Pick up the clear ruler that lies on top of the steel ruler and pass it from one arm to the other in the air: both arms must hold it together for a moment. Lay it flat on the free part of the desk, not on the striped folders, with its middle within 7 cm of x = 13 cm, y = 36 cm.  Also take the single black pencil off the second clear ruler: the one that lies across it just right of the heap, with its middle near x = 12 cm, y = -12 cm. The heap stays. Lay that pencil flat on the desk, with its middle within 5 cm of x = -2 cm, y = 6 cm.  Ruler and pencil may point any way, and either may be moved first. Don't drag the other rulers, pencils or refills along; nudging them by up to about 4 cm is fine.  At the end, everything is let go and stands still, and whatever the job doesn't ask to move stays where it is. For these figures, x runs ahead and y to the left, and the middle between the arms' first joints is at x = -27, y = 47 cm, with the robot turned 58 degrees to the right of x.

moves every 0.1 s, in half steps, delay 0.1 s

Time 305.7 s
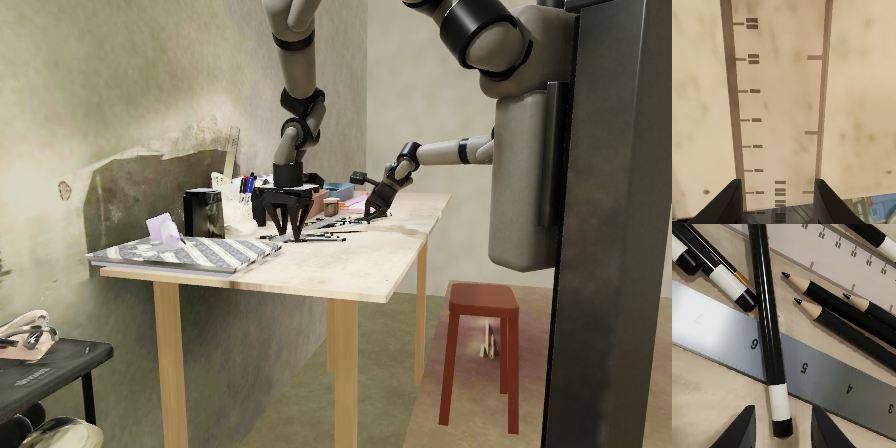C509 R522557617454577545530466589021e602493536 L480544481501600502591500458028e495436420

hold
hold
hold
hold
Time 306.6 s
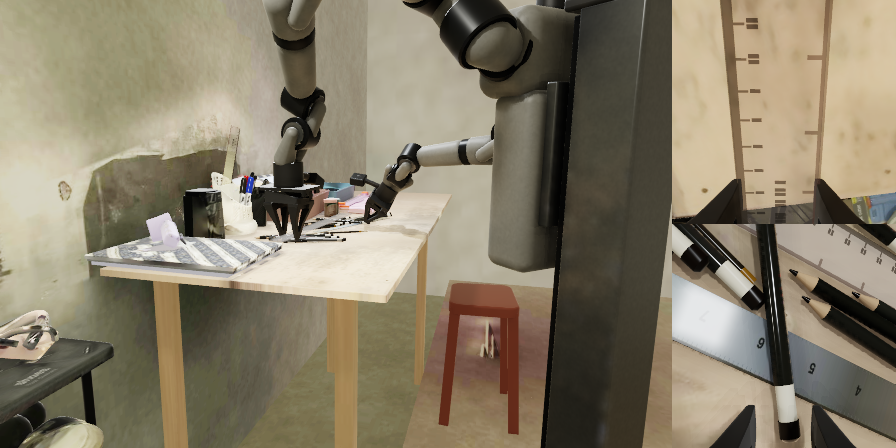C509 R522559616452578540526469591021e601492537 L480544482501600503591501458028e495436420

R495496506496490503500
R500500500500500500500
R500500500500500500500
R497494501
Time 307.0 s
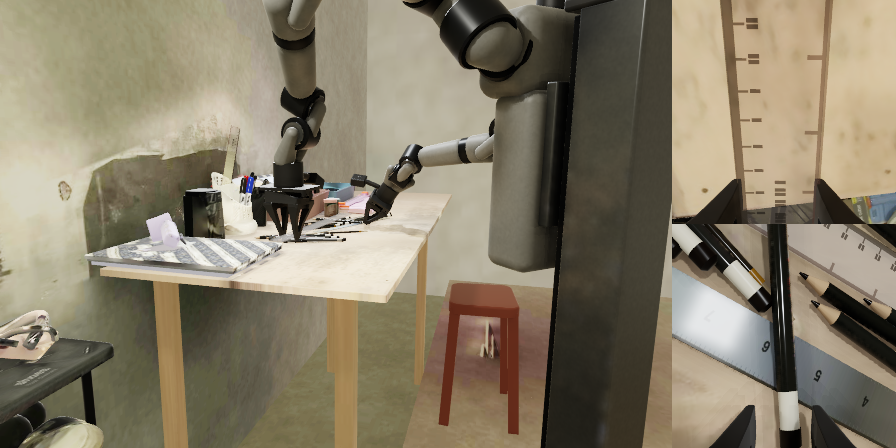C509 R522558617451578539524469592021e601491537 L480544482501600503591501458028e495436420

R496498498
R499500497498498499495
R499502497498498499495
R498502499500500500490
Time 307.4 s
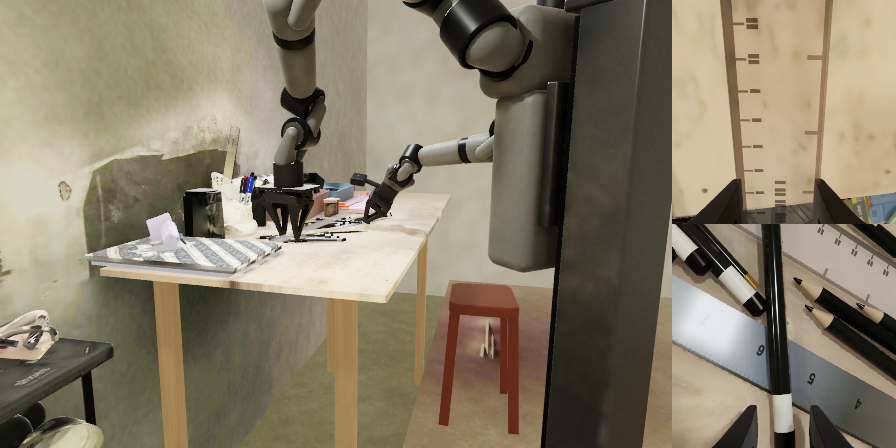C509 R522559617451578539524469592016e601491537 L480544482501600503591501458028e495436420

R496500498499500502492
R496500498499500502494
R498500499500500500495
R498500499500500500495
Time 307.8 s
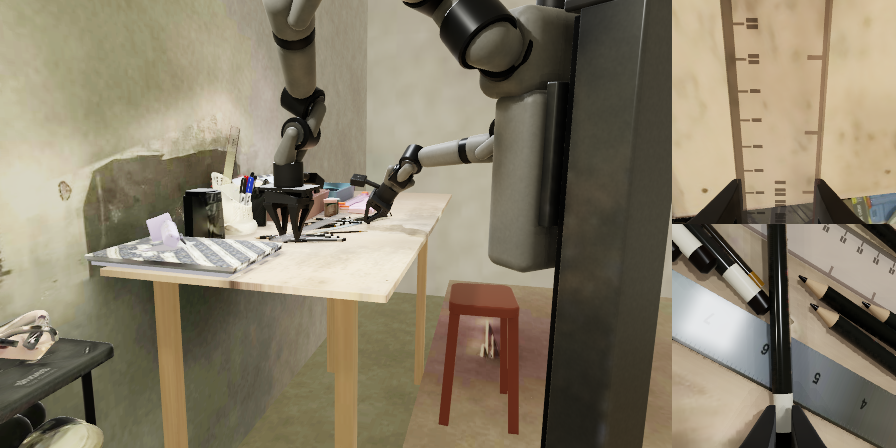C509 R521559617450578539524469592004e601491537 L480544482501600503591501458028e495436420

hold
hold
hold
R500500500500500500505
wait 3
R502500501500500500514
R502500501500500500509
